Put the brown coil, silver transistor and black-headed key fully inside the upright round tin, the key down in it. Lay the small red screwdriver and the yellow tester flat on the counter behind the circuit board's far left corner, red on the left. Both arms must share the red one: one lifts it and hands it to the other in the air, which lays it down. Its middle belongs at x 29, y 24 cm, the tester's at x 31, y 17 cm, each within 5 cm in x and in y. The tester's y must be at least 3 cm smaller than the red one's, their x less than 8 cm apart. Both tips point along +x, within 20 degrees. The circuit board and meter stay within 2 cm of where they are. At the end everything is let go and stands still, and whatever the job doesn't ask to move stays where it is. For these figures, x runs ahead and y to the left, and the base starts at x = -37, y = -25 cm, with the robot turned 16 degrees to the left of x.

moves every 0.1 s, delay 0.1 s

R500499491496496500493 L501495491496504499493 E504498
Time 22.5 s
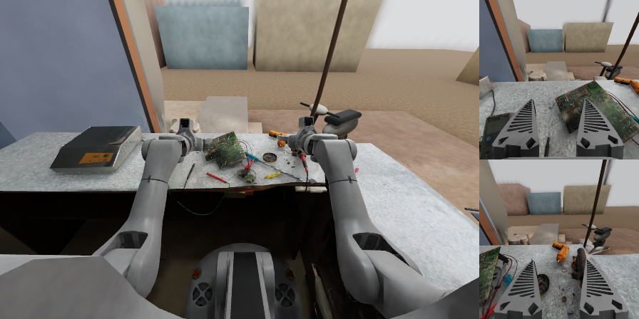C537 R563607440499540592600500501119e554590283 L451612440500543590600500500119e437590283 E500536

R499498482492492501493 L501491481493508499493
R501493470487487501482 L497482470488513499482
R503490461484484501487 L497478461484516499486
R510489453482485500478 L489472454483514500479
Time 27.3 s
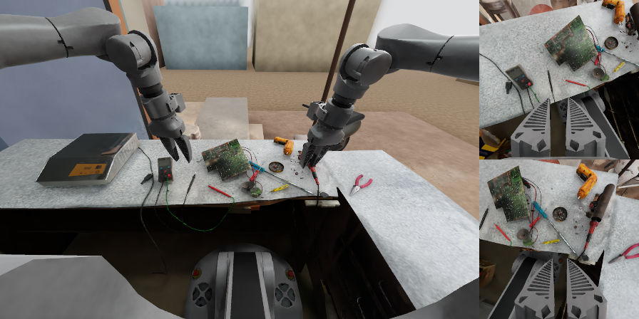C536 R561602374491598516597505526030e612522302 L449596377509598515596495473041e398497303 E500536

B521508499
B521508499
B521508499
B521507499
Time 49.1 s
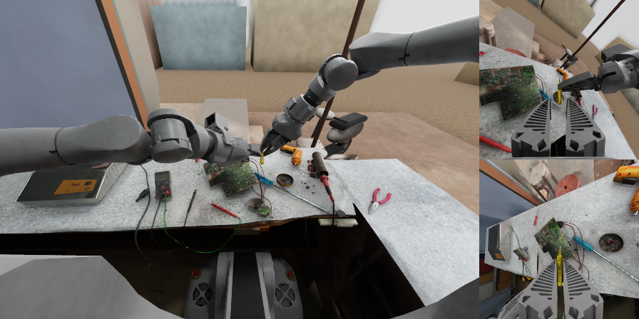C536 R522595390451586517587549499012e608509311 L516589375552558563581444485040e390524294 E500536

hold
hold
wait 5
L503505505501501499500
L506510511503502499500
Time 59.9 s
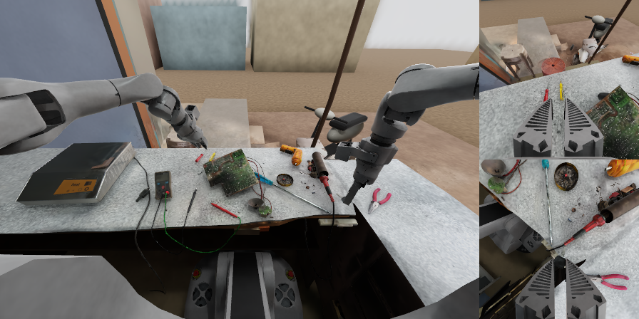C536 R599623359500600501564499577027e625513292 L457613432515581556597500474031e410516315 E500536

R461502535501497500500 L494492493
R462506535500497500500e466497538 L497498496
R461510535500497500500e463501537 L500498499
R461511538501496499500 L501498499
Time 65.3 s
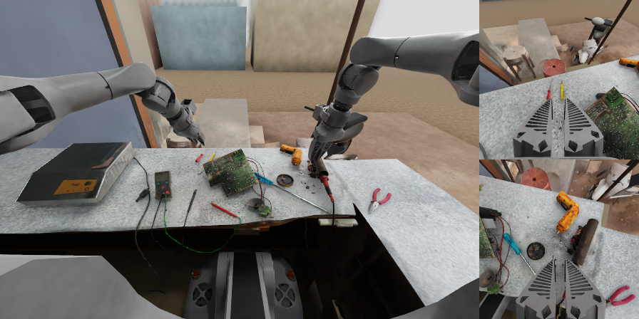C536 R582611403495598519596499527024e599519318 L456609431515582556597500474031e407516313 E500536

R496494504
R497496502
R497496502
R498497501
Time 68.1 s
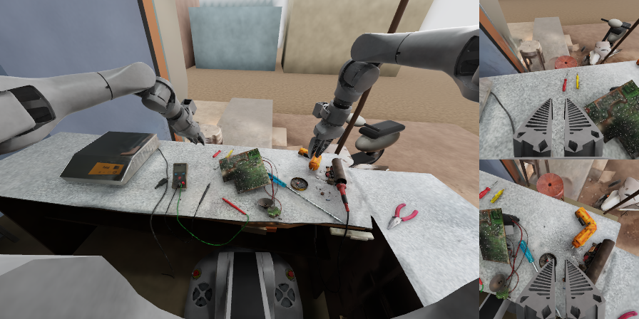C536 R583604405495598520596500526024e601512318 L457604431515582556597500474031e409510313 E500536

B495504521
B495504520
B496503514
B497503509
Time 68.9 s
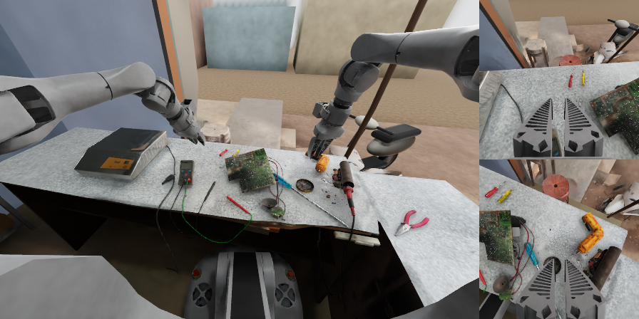C536 R579610404495598520596500527024e598519317 L454610430514582556597500475031e406517311 E500536

hold
R509510499
R517520499
R530535496
R536545494
R539549493
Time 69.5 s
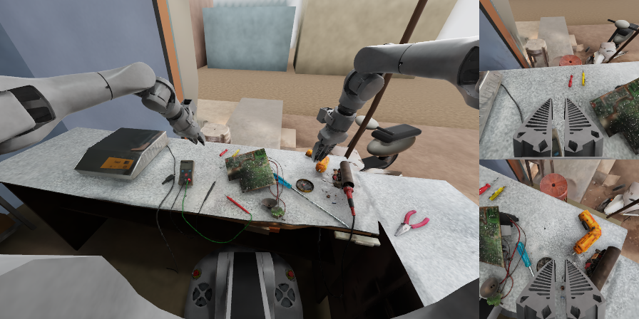C536 R587618405494598521596500527024e600522315 L454610430514582556597500475031e406517312 E500536

R539548493498500500500e503519496
R531538494e499515499
R521526498
R510515497
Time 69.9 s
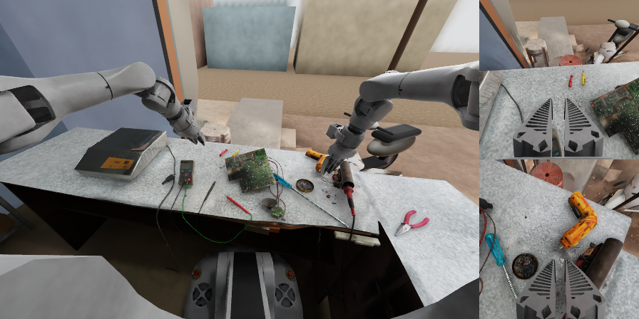C536 R600633403494598520596500527024e602528313 L454610430514582556597500475031e406517312 E500536

R505509495
R502504496
R502504497
R502504497
R502504496
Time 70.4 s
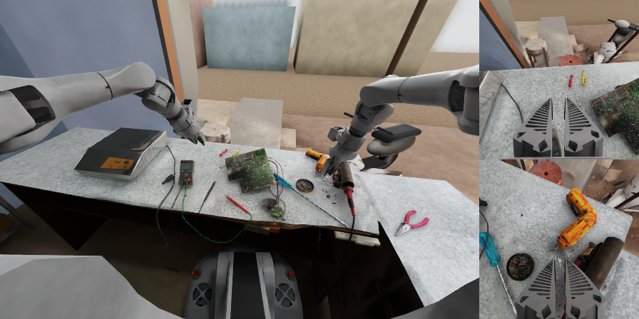C536 R601635403494598520596500527024e602530313 L454610430514582556597500475031e406517312 E500536

R502503497
R501502498
R501501499
hold
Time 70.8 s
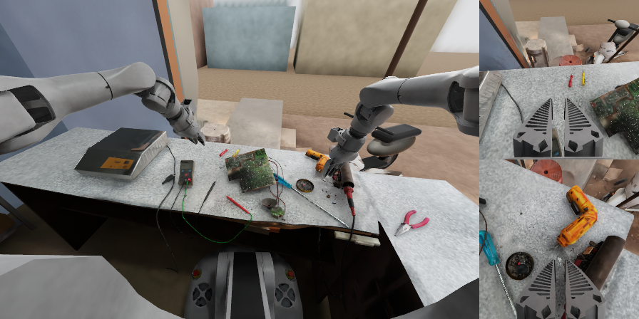C536 R601636402494598520596500527024e602531313 L454610430514582556597500475031e406517312 E500536

hold
R500505502499498499500
R499510505499497499500
R496511505
R497512502
R499510500
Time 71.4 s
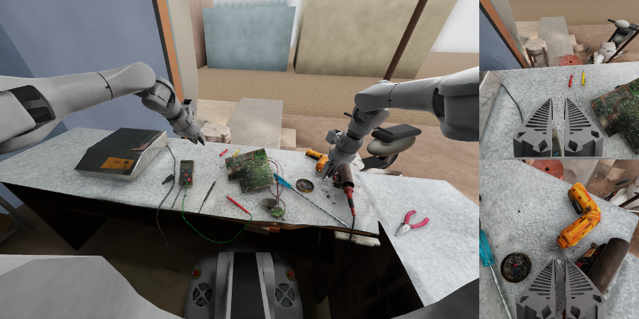C536 R602640404495598519596499529024e598533315 L454610430514582556597500475031e406517312 E500536

R499507500
R499503500
hold
hold
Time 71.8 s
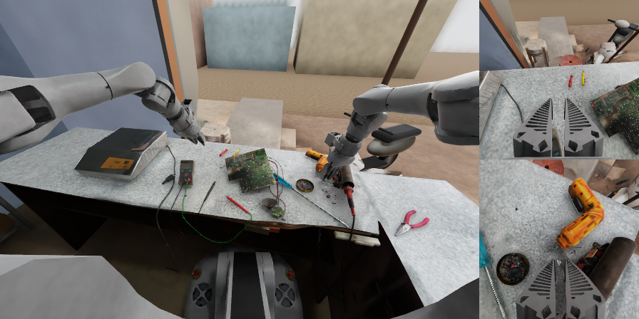C536 R602642403495598518596499529024e598535315 L454610430514582556597500475031e406517312 E500536

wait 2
R499501501
R499502501
R499502501
R499502500
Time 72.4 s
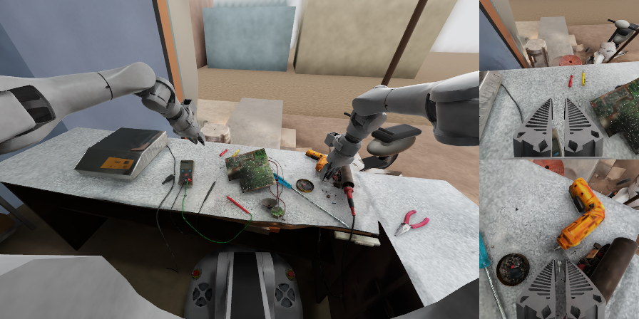C536 R601643404495598519596500529024e597535315 L454610430514582556597500475031e406517312 E500536

hold
R500501501
R500501501500499501495
R499501500500499500495
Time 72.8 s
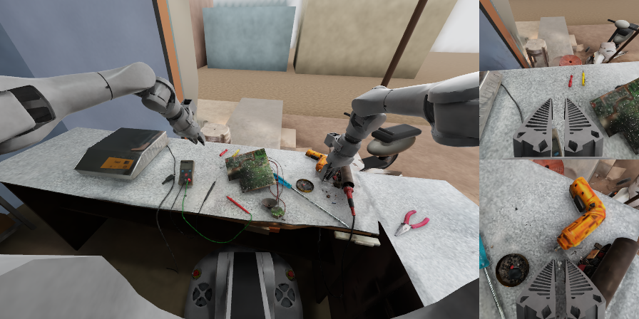C536 R601643404494598518595500530023e597536315 L454610430514582556597500475031e406517311 E500536

R500500500500500500492
R499500500500500500492
R499500500500500501493
R499500500500500501495
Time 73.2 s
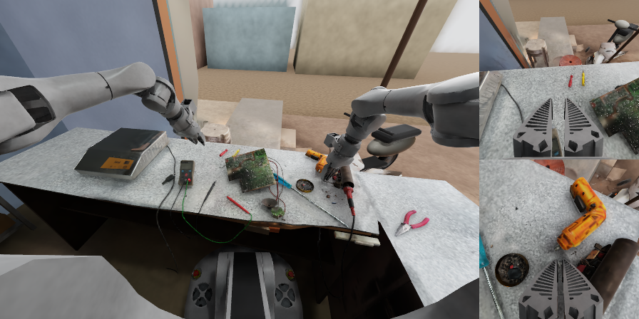C536 R601643404495598519595500530011e597536315 L454610430514582556597500475031e406516312 E500536

R500500500500500500495
R501500500500500500495
R501500500500500500495
R500500500500500500495
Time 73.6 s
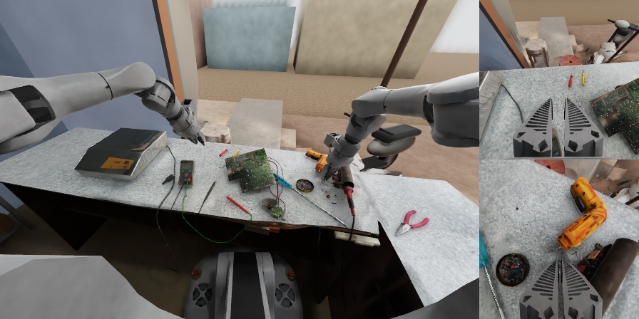C536 R601643404494598519595500530007e597536315 L454610430514582556597500475031e406516312 E500536

R500500500500500500506
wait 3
R500496501
R500493501
R499482500
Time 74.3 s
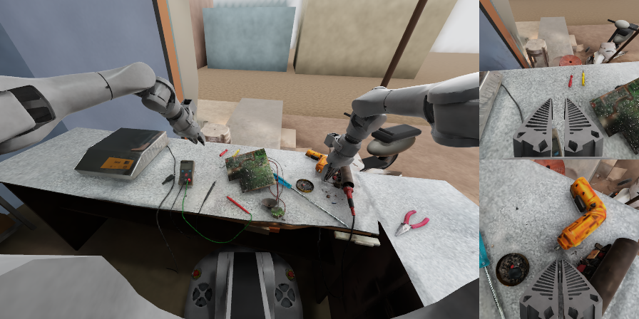C536 R601643404494598519595500530007e597535315 L454610430514582556597500475031e406516312 E500536

R499474499
R483477495500504500500
R466484490501507500500
R457493483500508500500
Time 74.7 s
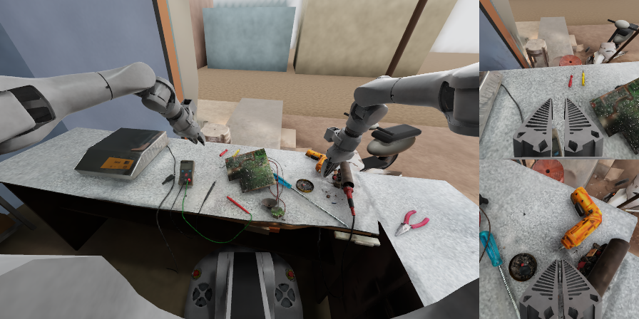C536 R596636403495598519596499527007e600530314 L454610430514582556597500475031e406516312 E500536

R457499480499509500500
R458504479499508500500
R460505481499507500500
R469503487500506500500
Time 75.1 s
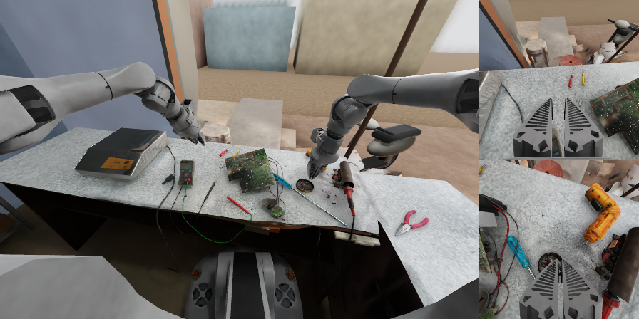C536 R578634396498598519599499515007e605530311 L454610430514582556597500475031e406516312 E500536

R476502492500504501500
R487501496
R496501498
hold
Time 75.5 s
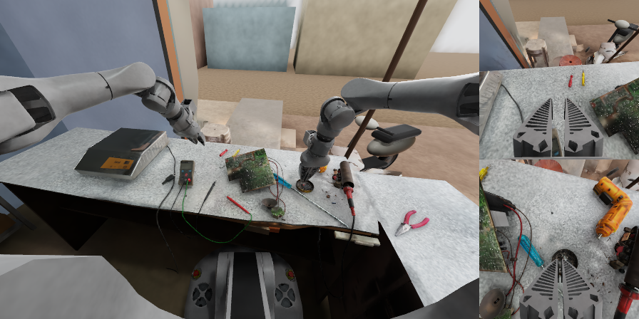C536 R571635393498598520599500510007e606531311 L454610430514582556597500475031e406516312 E500536

hold
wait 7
R499505504
R498509507500501499500
R498510505
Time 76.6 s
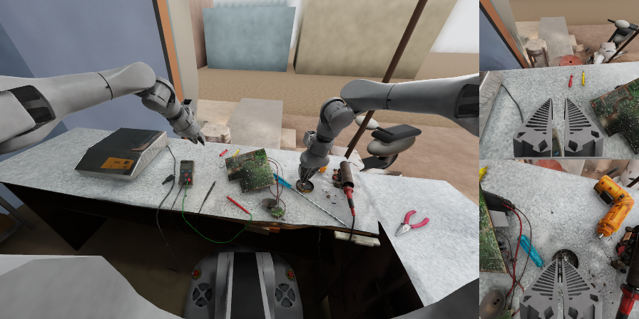C536 R570636394498598519600500509007e605532311 L454610430514582556597500475031e406516312 E500536

R499509502
R502506500
R502504500
R502503500
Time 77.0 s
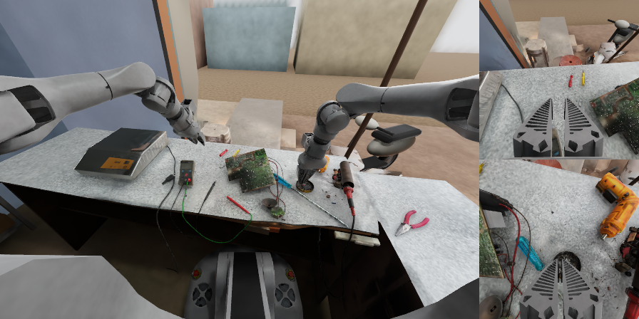C536 R569638394498598519600500509007e604533312 L454610430514582556597500475031e406516312 E500536

R502502500
R502501500
R501501500
R501501500
R501501501
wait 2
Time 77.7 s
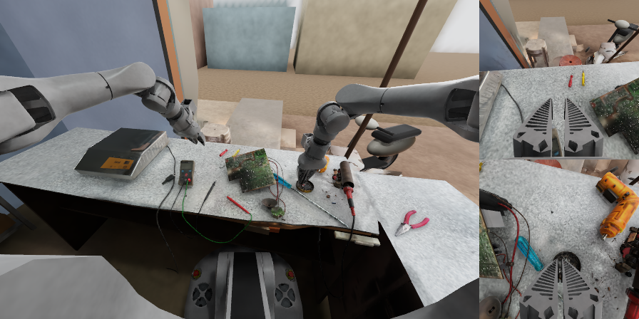C536 R570639395499598520600500509007e604533312 L454610430514582556597500475031e406516312 E500536

hold
hold
R501500500500500500514
R500500500500500500509
R500500500500500500505
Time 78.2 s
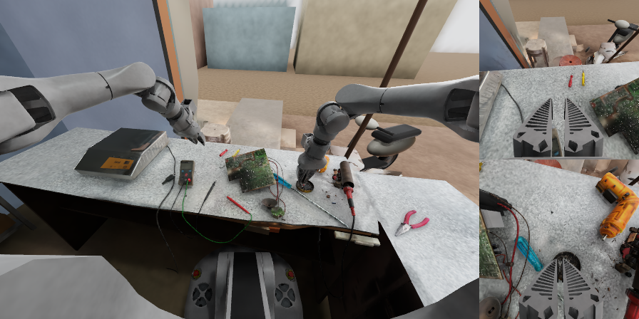C536 R570639395499598520600499509013e604533312 L454610430514582556597500475031e406516312 E500536

hold
hold
hold
R505492496499500500500
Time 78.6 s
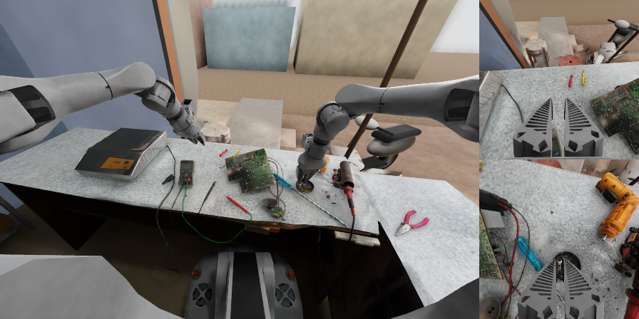C536 R570639395499598520600499509016e604533312 L454610430514582556597500475031e406516312 E500536

R511483492498500500500
R527486481494500500500
R540494472491500499500
R547499469491501499507
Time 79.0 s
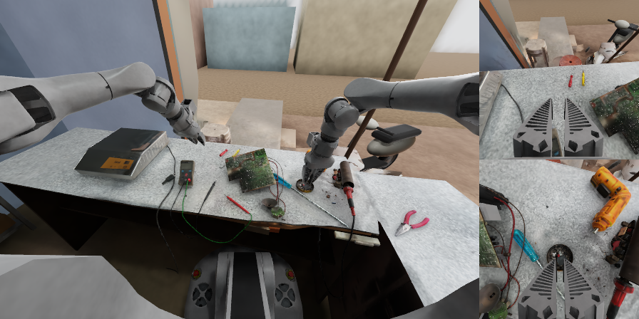C536 R577636388499599513600500510016e606531310 L454610430514582556597500475031e406516312 E500536

R546499469491501499507
R538500475493501499507
R527499482495500500500
R514498492
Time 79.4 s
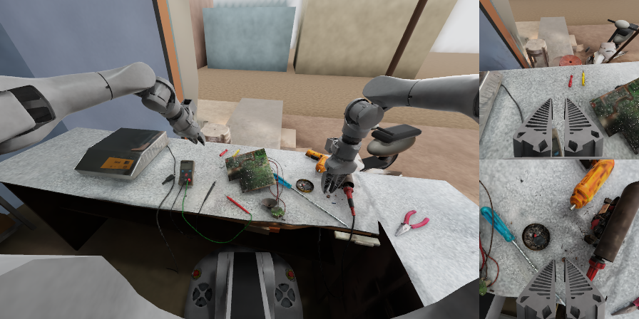C536 R593636377500600502600499509023e609530308 L454610430514582556597500475031e406516312 E500536

R504498499
R499498502
R499498502
R499498502
R499498502
R499499502
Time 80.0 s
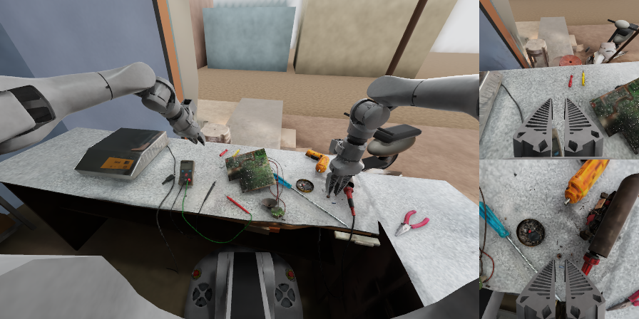C536 R596636375500600500600500509024e609530308 L454610430514582556597500475031e406516312 E500536

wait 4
R499505504
R499511507500501499500
R498515503
R499516499
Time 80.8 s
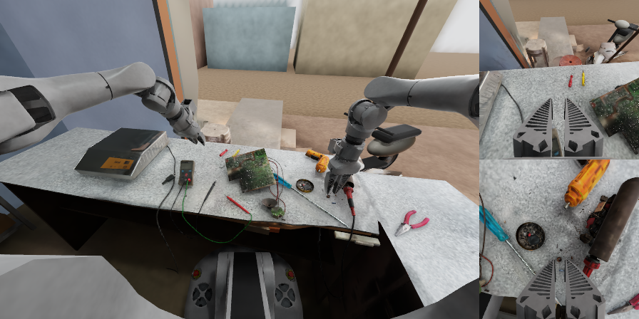C536 R595638377501600501600499509024e608531309 L454610430514582556597500475031e406516312 E500536

R500513498e500497501
R501511498e500494501
R497500505
R497499503
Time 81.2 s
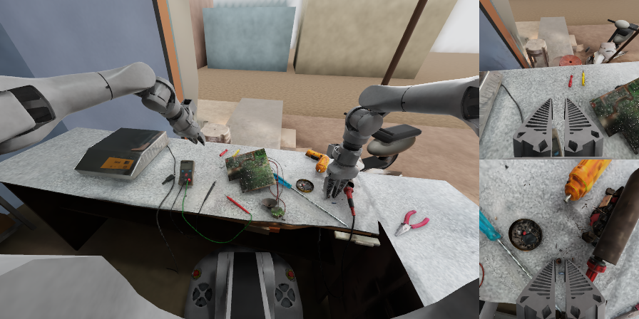C536 R596642377501600500600499509024e607531310 L454610430514582556597500475031e406516312 E500536

hold
hold
hold
hold
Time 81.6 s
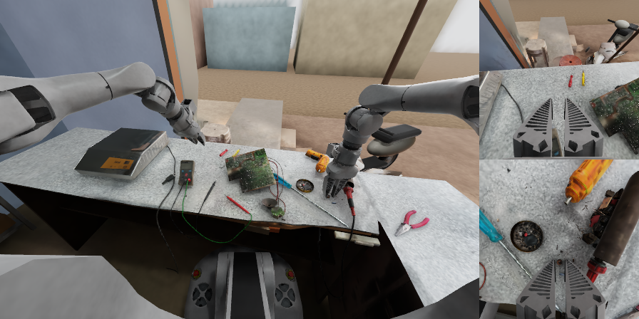C536 R595642377501600500600499508024e607531310 L454610430514582556597500475031e406516312 E500536

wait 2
R500501500
R500502500500500501500
R500503500
R502503500
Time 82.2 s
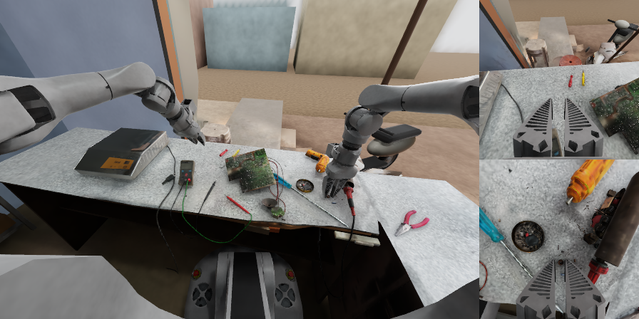C536 R595642377500600501600500509024e607531310 L454610430514582556597500475031e406516312 E500536

R502503500500500500495e500495501
R501502500500500500495e500494501
R499498503501500500492
R498499502500500500492
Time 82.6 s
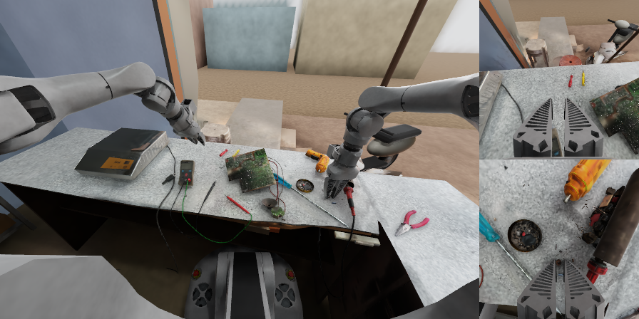C536 R595643377500600500600500508018e607530310 L454610430514582556597500475031e406516312 E500536

R500500500500500500493
R499501499500499500495
R500501499500500500495
R501500500500500500495
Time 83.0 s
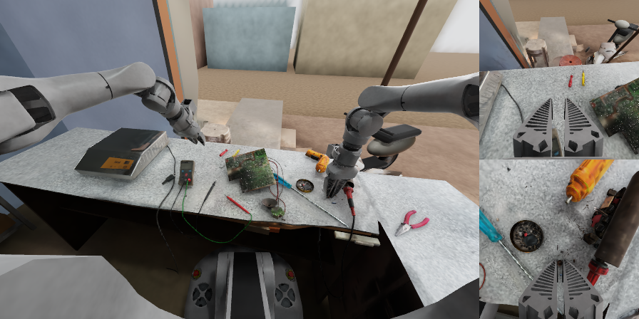C536 R595643377500600501600500509012e607529310 L454610430514582556597500475031e406516312 E500536

R500496500500500500506
R500493500
R499481502
R499472502
